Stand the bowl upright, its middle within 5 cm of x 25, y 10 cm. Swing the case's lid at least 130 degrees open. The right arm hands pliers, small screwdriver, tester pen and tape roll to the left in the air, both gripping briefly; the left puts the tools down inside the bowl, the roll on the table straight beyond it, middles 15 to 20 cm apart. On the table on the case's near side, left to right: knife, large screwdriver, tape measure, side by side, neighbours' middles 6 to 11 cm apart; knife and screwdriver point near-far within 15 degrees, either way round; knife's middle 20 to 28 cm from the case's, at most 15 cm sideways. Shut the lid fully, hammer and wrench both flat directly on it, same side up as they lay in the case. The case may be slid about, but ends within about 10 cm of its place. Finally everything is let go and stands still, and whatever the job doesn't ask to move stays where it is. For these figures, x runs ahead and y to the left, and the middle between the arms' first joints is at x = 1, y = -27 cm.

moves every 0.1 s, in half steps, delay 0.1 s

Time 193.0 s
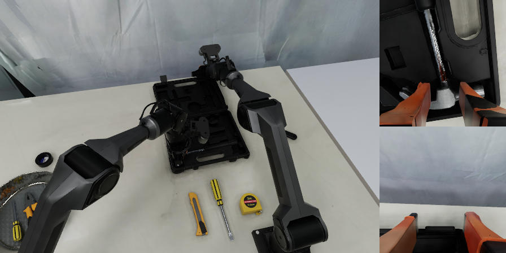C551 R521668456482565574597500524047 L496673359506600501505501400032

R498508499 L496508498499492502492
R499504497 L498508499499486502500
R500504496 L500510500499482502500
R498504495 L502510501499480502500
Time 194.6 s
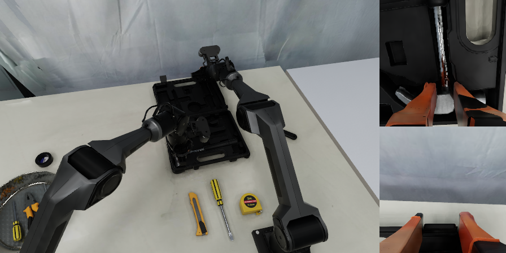C551 R521670456482566573597501524031 L496675359505600502519501402019

R501494503 L497502501500500500482
R501496503 L498502499500500500482
R501496503
R501496503502500501506
R501496503
R501496503
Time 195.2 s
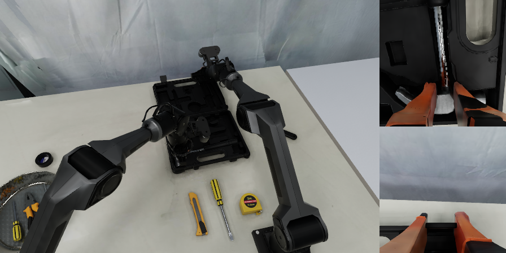C551 R521670456481566573597501524027 L496675359505600502519501402019

R501496503
R501496503
R499496502
hold
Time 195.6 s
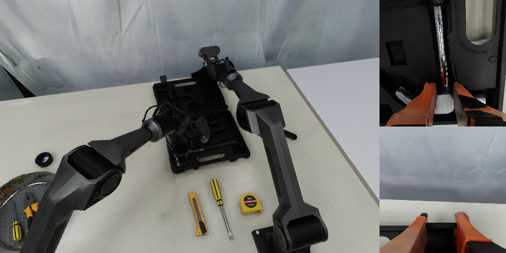C551 R521670456481566573597501524027 L496675359505600502519501402019

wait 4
L499498502
L499494502
L501486503501500498490
L503480504
L504466505505500496490
L508452506507500495490
R500496500 L509432509511500492490
R500494500 L510414512512500490490
R501476498 L494396508512500490490
R502458496 L479384501511500492490
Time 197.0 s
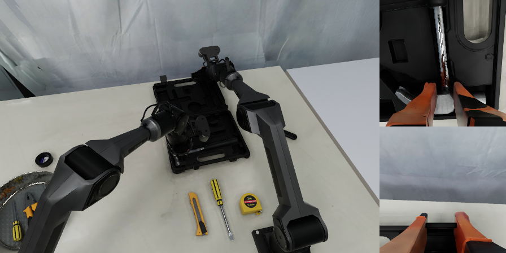C551 R521670456481566573597501524027 L496672359506600503519502402019

R502438492 L453398491508500493490
R505424487499500497500 L433418486506500496490
R506422485 L423436483
R506420476 L424442486506500496490
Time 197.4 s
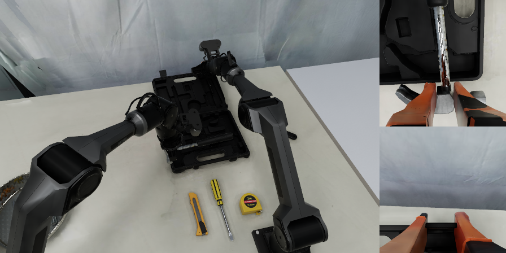C551 R521661455481565573597501524027 L488662356506600503519502402019

R508420468 L426442487507500495490
R510416463496500498500 L426440487507500495490
R507444472 L453446496508500493490
R508446466 L453448496510502494490
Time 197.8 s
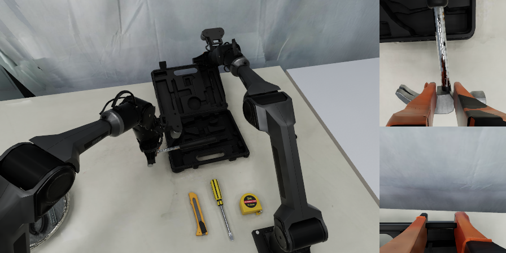C551 R522648452481566573597501524027 L474659351504600501519500402019

R509442455495498497500 L446450492510502494490
R512434446494498499500 L431450485507502495490
R514434438492500498500 L422454485506500496490
R517438432493500496500 L421460484506500496490
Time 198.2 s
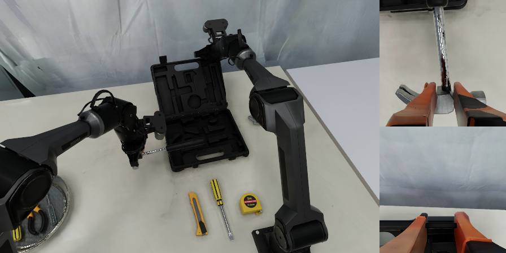C551 R524638446481566573597501524027 L464657347505600500519499402019

R519440429492500498500 L421464484508500497490
R512460450492500498500 L449466494509500496490
R514466446492500498500 L449466494509500496490
R517464437493500496500 L441468492508502497490
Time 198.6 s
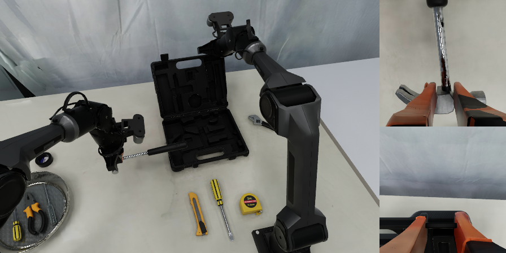C551 R526629437482569570597501524027 L452656343504600498519498402019

R520458422493500496500 L427468485508502497490
R514470442495500497500 L447470493508500497490
R515476440494500499500 L453470496508500497490
R516478430494500499500 L453470496508500497490
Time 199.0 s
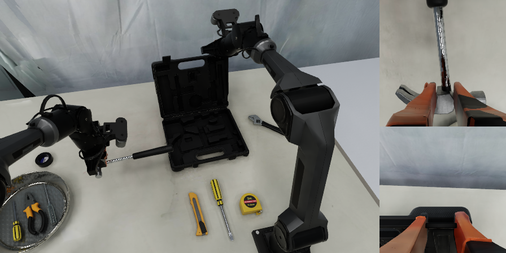C551 R529623427483571569597500524027 L441655339504600497519497402019

R521476416492500498500 L446470492507502499490
R522480410490500497500 L457472496507502499490
R522488408490500497500 L476472503507502499490
R523496406488500496500 L488472505508502497490
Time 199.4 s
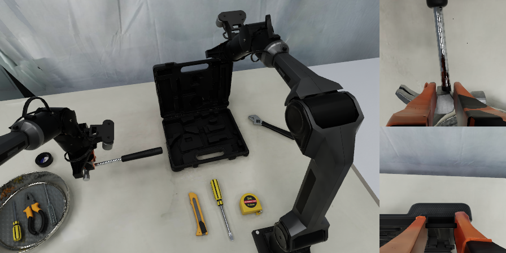C551 R532619415483573566597500524027 L433655337504600497519496402019

R516500434490500497500 L496472507508500497490
R514508433487500495500 L498472508508500497490
R516514425484498496500 L500472509508500497490
R522520410480498494500 L502472510508500497490
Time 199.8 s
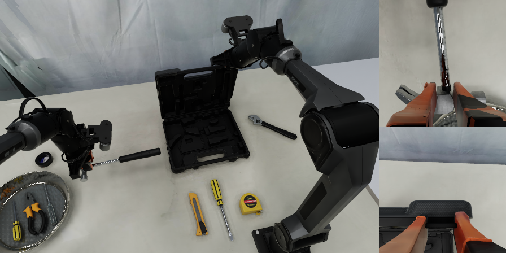C551 R535619404484576563597501524027 L432655337504600497518496402019

R517516432484498496500 L502472510508500497490
R515524431484500496500 L502474510508500497490
R517528428484500496500 L500478509507500499490
R520538413480500494500 L501484507
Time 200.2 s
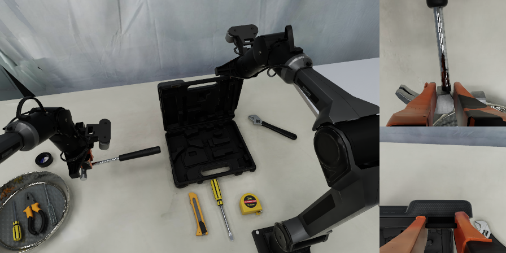C551 R537620393485580559597500524027 L432653337505600499518498402019

R514536433480498494500 L500490504
R516552430477498493500 L501496503
R518566421472498493500 L500498500
R522582408468498492500
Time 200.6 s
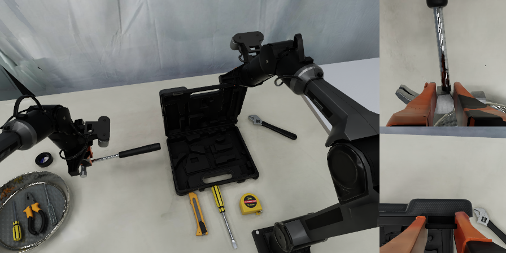C551 R539620385485580558597501524027 L433652338505600501518500402019

R517578423468500492500
R518596421464500491500
R521614412458500490500
R524632400455500488500
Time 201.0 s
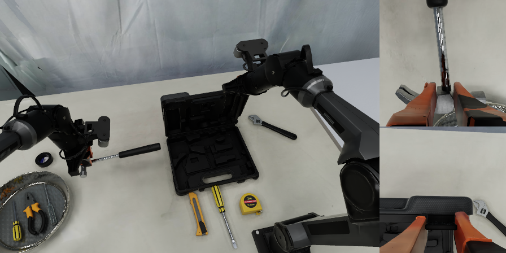C551 R541621379485580559597500524027 L433652338505600501518500402019

R521624412455500488500
R519618424455500488500
R520634418450500488500
R520632422450500488500
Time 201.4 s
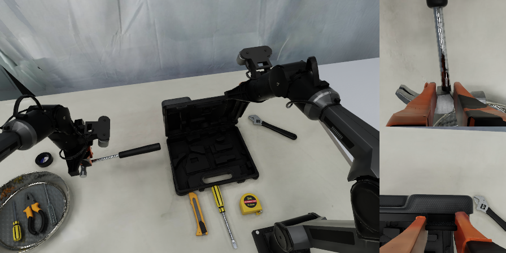C551 R542622375484578560597500525027 L433652338505600501518500402019

R519630424450500488500
R520626427448500487500
R518624426446500486500
R521646412443500484500
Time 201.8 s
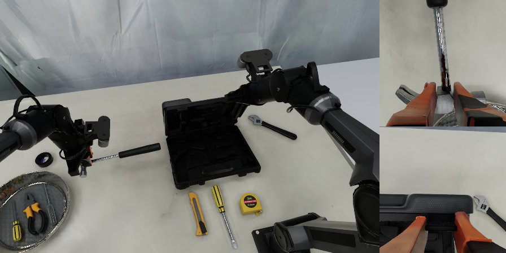C551 R542623374484577561597500525027 L433652338505600501518500402019

R520644413444500487500
R521638416445500485500
R518626421446500486500
R521632416448500487500
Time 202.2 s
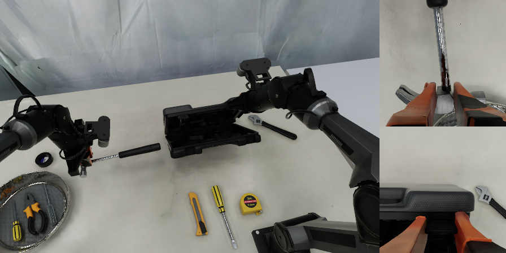C551 R543630370485581556597501524027 L433652338505600501518500402019

R520614427456500489500
R519624424458500490500
R521646419455500488500
R519628429459500488500
